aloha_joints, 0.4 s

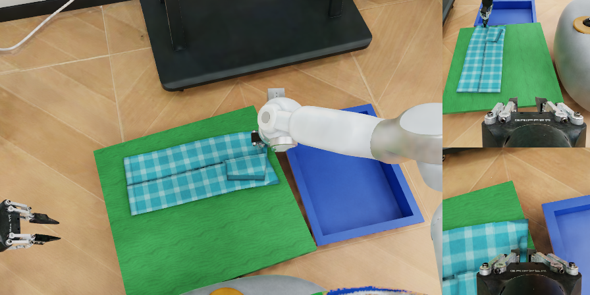R joints -1 65 -79 54 133 -20 36, 609 -217 115, 31 -6 -95, -21 -98 -1, 12. L joints 19 -19 33 -83 -29 -4 70, 413 296 332, 0 -64 -77, -100 0 0, 31. Camera 65 40 1208, 46 -11 -88, -24 -97 0
[0.333, -0.323, 0.574, -1.443, -0.500, -0.076, 1.229, 0.31, -0.013, 1.137, -1.380, 0.936, 2.313, -0.346, 0.632, 0.12]

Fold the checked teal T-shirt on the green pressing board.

[0.333, -0.323, 0.574, -1.443, -0.500, -0.076, 1.229, 0.31, 0.089, 1.021, -1.396, 1.297, 2.202, -0.183, 0.742, 0.00]
